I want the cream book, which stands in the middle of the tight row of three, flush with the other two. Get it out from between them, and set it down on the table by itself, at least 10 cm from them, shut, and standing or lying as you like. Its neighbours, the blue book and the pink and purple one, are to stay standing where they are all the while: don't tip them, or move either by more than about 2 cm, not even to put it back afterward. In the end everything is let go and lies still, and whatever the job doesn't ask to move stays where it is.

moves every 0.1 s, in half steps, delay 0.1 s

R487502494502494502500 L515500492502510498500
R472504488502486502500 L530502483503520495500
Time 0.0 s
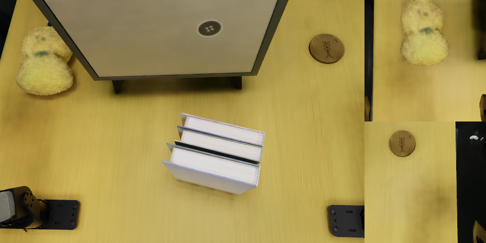C571 R614604316499587549600501499098 L392605322501589546600499499098

R452506477505476503493 L552504472507534491500
R435500472509468505493 L571498463512546488500
R422496466513462506485 L585492460518554485500
R418496466515458508489 L589490464520558483500
R416500467515456508483 L592494465518558483500
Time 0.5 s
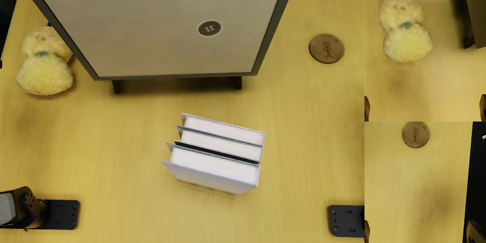C571 R606607311492588547599502512084 L400607316514588546598494481098

R418500468515456508488 L592494467518560483500
R418500468515456508483 L594496467518560483500
R418500468516458510489 L592494465517560481500
R420500466514458510484 L591494463519558481500
R420500466514458510489 L591494463519558481500
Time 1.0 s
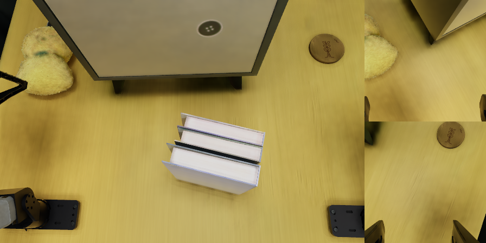C571 R592610304478585547593504536057 L415608310536583543586489450098

R421500464514458510483 L593494463519558479500
R421502462514458512488 L592494465519558479500
R423502461514460512483 L590494468519558479500
R425500461514460512488 L590494466519558479500
R425500461512460512483 L590494466519556479500
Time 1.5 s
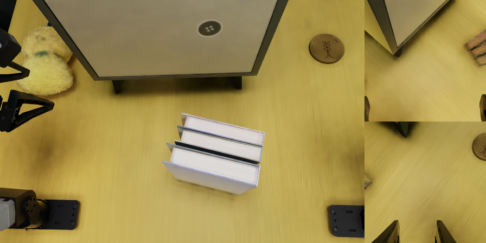C571 R578613296464583543580504559030 L431611304556576533564486424098

R425500461512462514489 L588492466519556477500
R425502461510464515486 L588492466519556477500
R427502459510466515491 L586492468519556477500
R429500461510466515488 L588496468517556477500
R433500462510468515493 L586500470515556477500
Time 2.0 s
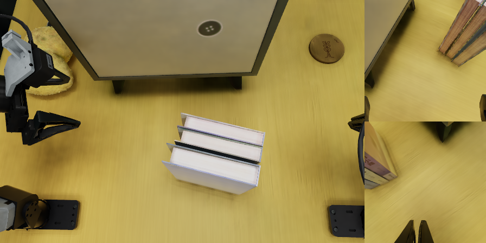C571 R564617286450580534560504580003 L446612298571569517534488407098

R436502464512470514500 L587502472513556478500
R436502464512472514500 L585502474513554478500
R454494479510482513500 L562498480511540480500
R459492484510486513500 L553496479509538480500
R461490486510486513500 L550496480509536480500
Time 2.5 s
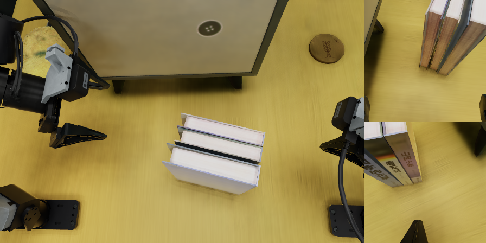C571 R553620278441577524541504591000 L460615295578562500506492400098

R460496480508484511500 L553498477507536483500
R469492485508488511500 L543498479506530485500
R474490490508490511500 L535496480504526485500
R476492490506492509500 L531496481502524486500
R476490490506492509500 L529496481502524488500
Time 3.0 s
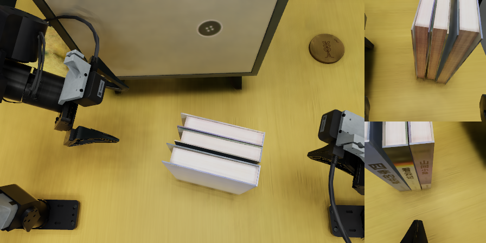C571 R548622274437575519532503595000 L467616293580559491491497400098

R478492491506492509500 L529496479502524488500
R478492491506494509500 L527494480502522488500
R478494491505494507500 L527492482502522488500
R480492491505494507500 L524490482500520488500
R486492498503496508500 L520490485500516490500
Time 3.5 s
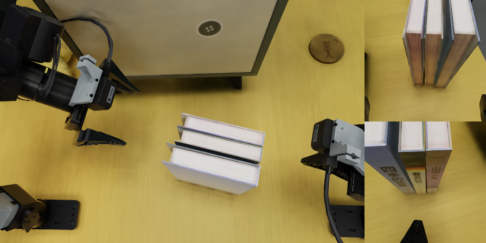C571 R545622272435574516526502597000 L471618292580557484482498402098

R488492502503500508500 L514484486500512490500
R490492502503500508500 L512480486500510490500
R492492501503500506500 L510482486500510490500
R492492501503500506500 L510482486500510490500
R494492499 L508484489501508492500
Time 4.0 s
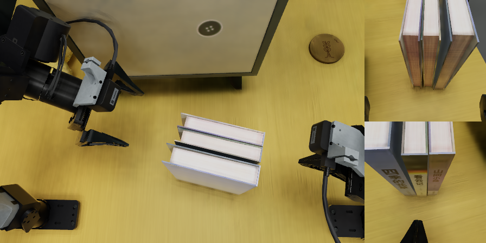C571 R544622272434573516525501597000 L472618291581556482479499402098

R496492499 L505486493499506494500
R498494500 L504490497
L502494500
hold
hold
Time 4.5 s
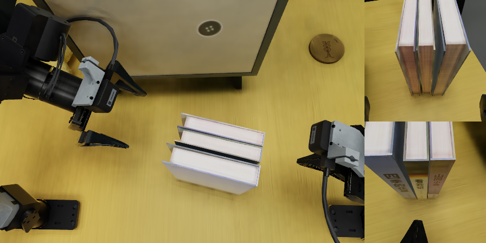C571 R543621272433572517525501597000 L473616290582553479475500403098

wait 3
R494516499 L496506499500498500493
R486532498 L496510499498498498493
R473548498 L494516499497498494489
R464550502 L494520499497498492493
R453536509 L491524497496498490489
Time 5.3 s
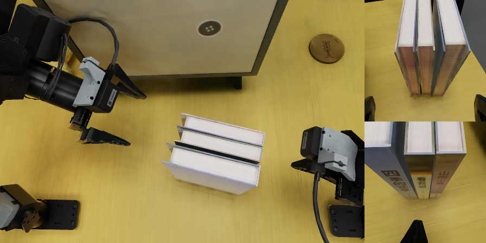C571 R542627271433573516524501597000 L473617290582552478475499403087

R448528514 L492520499498498488492
R444516519 L490518502500498486489
R446512517 L490516502501498484493
R452500516 L490516502501498484490
R455486513 L490514502501498484493
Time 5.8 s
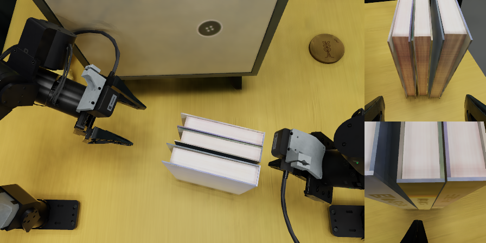C571 R533633272434573516525501597000 L473622289585548476474497403070

R456472515 L490512502501498484489
R452458516501500506500 L490512502501496484493
R450454516503500508500 L490508500502496488500
R452456514503500506500 L492500499503498491500
R449458512 L494496501503496493500
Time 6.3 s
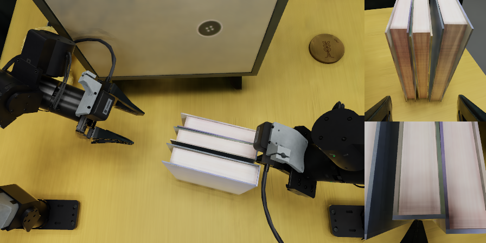C571 R527631274434573516525501597000 L472625289588542475474498404058

R447458512 L494498501
R447462512 L492498501
R448464514 L492502499
R448466514 L494502499
R450470514 L496502501
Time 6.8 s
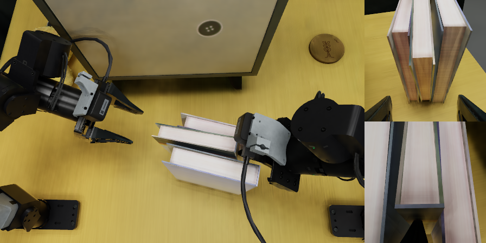C571 R518625277433573517525501597000 L471624290589540477474501403058

R463476510
R465480508
R467482507
R465482508
R471486507
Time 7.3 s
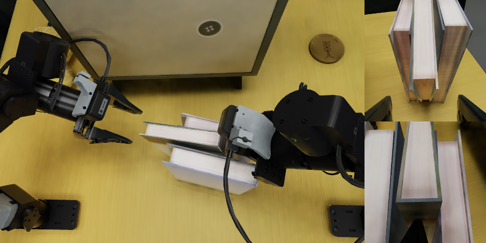C571 R513622278433572517525501597000 L471625290589539478476500403058

R475488506
R475488506
R471488507
R471488507
R477492506
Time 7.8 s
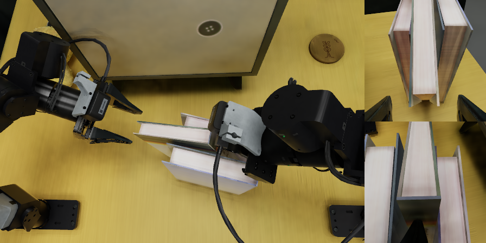C571 R509621279432572517525501597000 L471625290589539478476500403058

R483494505
R486496502
R488494502
R488494502
R488496502
R492498501
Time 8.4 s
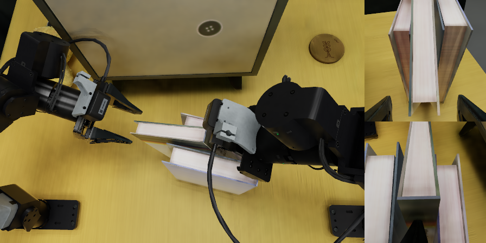C571 R507620280432571517525500597000 L471625290589539478476500403058

hold
hold
hold
hold
L515514496
L529526491500500498500
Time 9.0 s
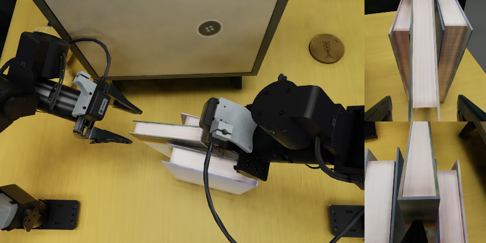C571 R506620280432572517525500597000 L471625290589539478476500403058

L529524493
L534520497501500496495
L533512507505498495495
L533516505506496497500
L532516507
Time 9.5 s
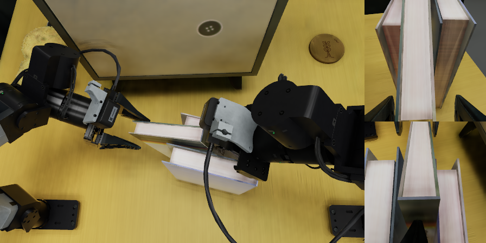C571 R506620280432572517525500597000 L475629287590537475474498403054

L530516508504496501500
L528516510504496501500
L526520510
L522524511501494504500
L520522509501494504494
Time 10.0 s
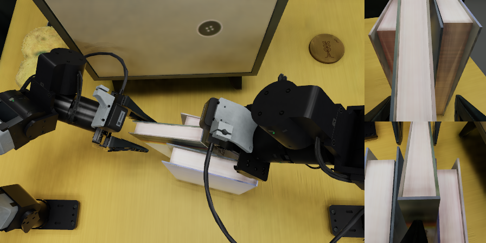C571 R506620280433572517525500597000 L478630286590535475474500403054

L520520509501496504494
L518518509503496504488
L516516510503496506491
L514516510503496506495
L511514508501496506500
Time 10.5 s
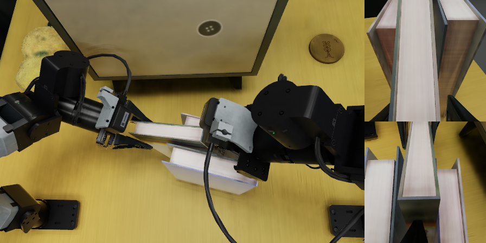C571 R506620280433572517525500597000 L479631286591535476475499403040

L511514508501496504500
L511514508
L509512509501496504460
L505508507503498504460
L503504504502498502473
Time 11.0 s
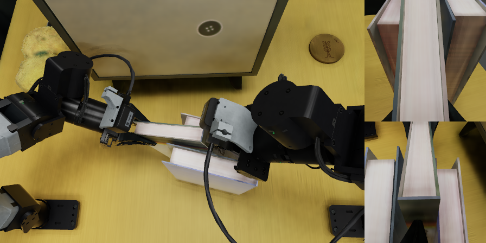C571 R506620280433572517525500597000 L480633287590536477476499403027

L503504504502498502473
L503504504502498502473
L503504504
L503504504
L503504504
L503504504
L503504504
L503504504
L503504504
L503504504
R515494496 L500506498500500502490
R531486491 L495506493498502502490
R552472486 L487508492497502509490
R570458483 L476508492496502513490
R580446481501500504514 L468506493497502517490
R582444483500500502510 L461504494497502521490
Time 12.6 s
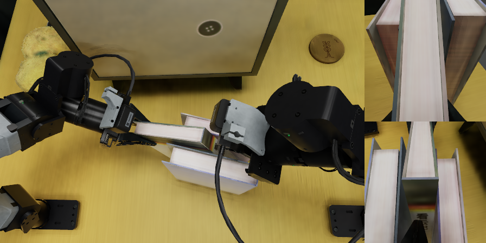C571 R512617278433572517525500597001 L480633287590537477475500403027

R580448483500500500526 L455502495497502523490
R577446486500500500518 L451502498497500523490
R572442485500498502530 L449500498497500523490
R570442483500498502521 L447500498497502523490
R553458488500496502535 L445500499497502523490
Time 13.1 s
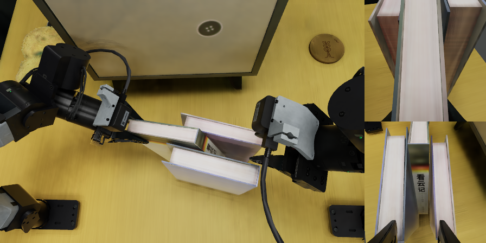C571 R523608275433572518527501596043 L476632288586545477474500403027

R537474490500496500525 L447500498499502522490
R525488494500496500538 L447502496499502522490
R518490497500496502526 L447502496499502522490
R514486498503498504513 L445502499500500524490
R512486500 L443504499500500524490
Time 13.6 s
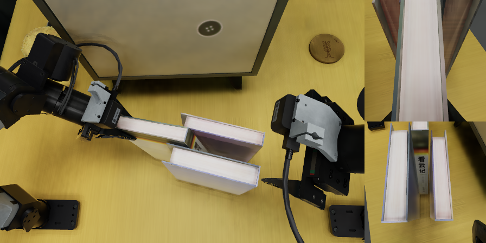C571 R528605274434573517526501597097 L470631290581554478474500403027

R512486498 L441504499500500526490
R508486499 L439506499500500526490
R504492499 L439506497498502527490
L439504495498502525490
L430498495495496521490
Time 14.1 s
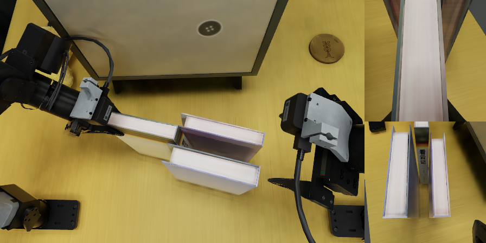C571 R529603274433572517525500597097 L463631292575563481474501403027

L422490494493490517490
L414480491492476513490
L411470486494466511490
L413470475495458509490
L426470465496454501490
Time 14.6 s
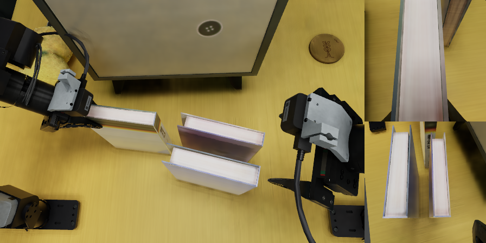C571 R529603274433572517525500597097 L450632296570571492489500401027

L445468456493454491490
L453470457494454489490
L458474464496462488490
L467478469498470488490
L474482474500478488490
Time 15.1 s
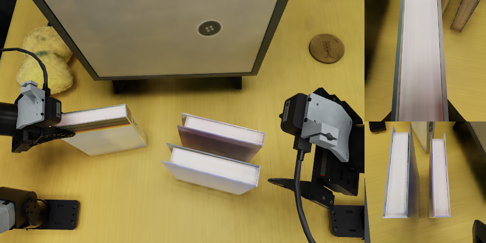C571 R529603274433572517525500597097 L436631292566574513519500402027

L486482478500486488490
L489482483500490488490
L490482489502494489490
L489482492502494489490
L489482494504496489490
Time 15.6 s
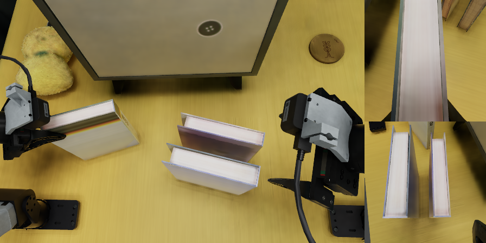C571 R529603274433572517525500597097 L432632291565573519530498404027

L489482494505498491490
L491482495507498491490
L497482494507502491490
L503482493507504491490
L505482493505504491490
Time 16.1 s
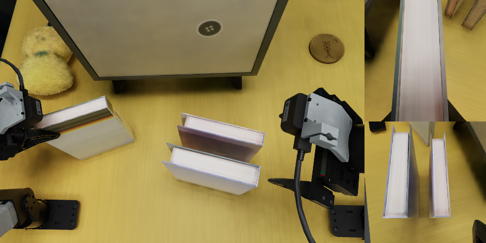C571 R529603274433572517525500597097 L429632292565573521533498406027

L507482493505504491490
L507482493505502491490
L507482493505502491490
L507482493505502491490
L507482493505502491490
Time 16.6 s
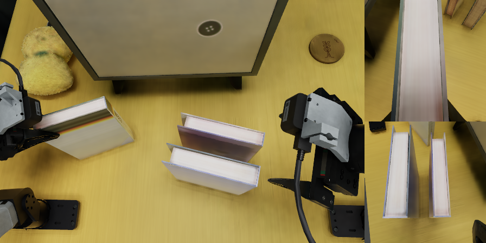C571 R529603274433572517525500597097 L428632292565573522533499406027

L509482494505502491490
L512482496505502491490
L512482496505502491490
L512484498503502491490
L512484500503502491490
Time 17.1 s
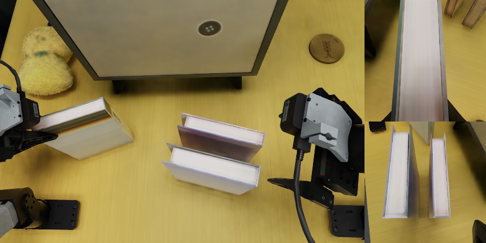C571 R529604274433572517525500597097 L428631291565573522533500406027

L511486502503502491490
L509488503503502493490
L505490503
L502494502
L500494502
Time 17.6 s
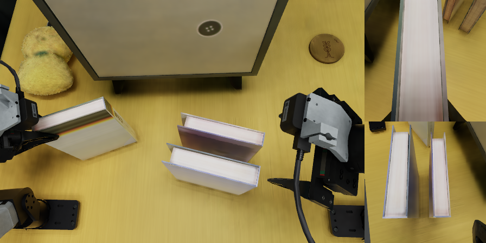C571 R529604274433572517525500597097 L429630291567571522532498405027

L500496502
hold
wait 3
L500502502499500504490
L498506502497500509490
L498512502498500511490
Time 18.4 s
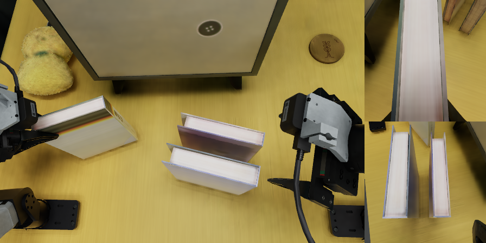C571 R529604274433572517525500597097 L430629291568570522532499405027

L496518503496498511490
L491524506496496511490
L489528508496494511490
L489530508497494509490
L491532507497494509490
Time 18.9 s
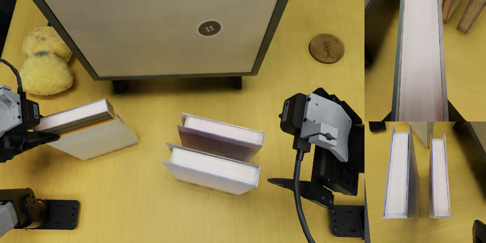C571 R529604274433572517525500597097 L430630290567571521530499405027

L491530507497494509514
L491530506497494509507
L491528506497494509506
L484540501490494514500
L480546499486492516500
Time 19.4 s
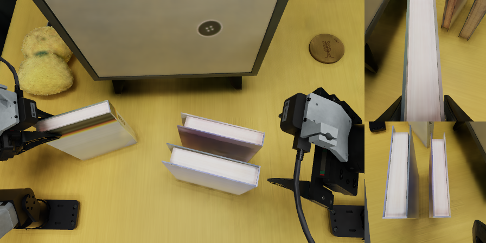C571 R529603274433572517525500597097 L432627291570567524530503405034

L479548497485492519500
L479544497487494518500
L480532499491494518525
L480520501494496515525
L484494501500496512523
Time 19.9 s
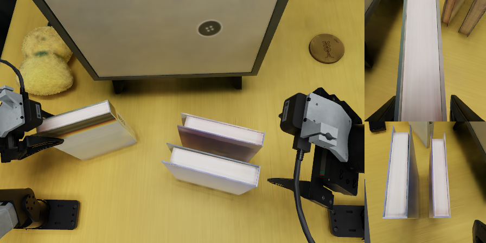C571 R529603274433572517525500597097 L431631291568570522531500405052

L488474500502498510511
L490440502505498507516
L492414499507498507511
L493404491505498505506
L494406485501498506500
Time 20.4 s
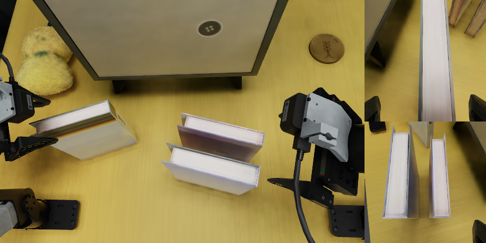C571 R529603274433572517525500597097 L430622294566571527532506405079

L495408481499498504500
L495412479499498504500
L495444479495500505500
L494476477491500506500
L495500479488500504500
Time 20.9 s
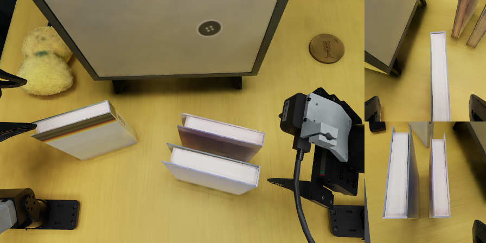C571 R529603274433572517525500597097 L430605294565569531532511406079

L495502483493500505500
L494498485
L494498487
L494496491
L497498494
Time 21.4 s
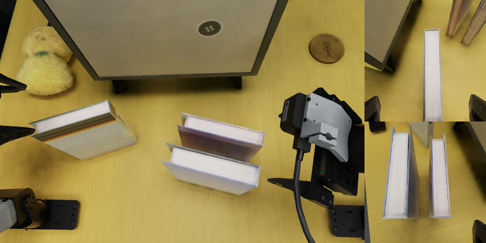C571 R529603274433572517525500597097 L430605292565571528533508406079

L497500496
hold
hold
hold
hold
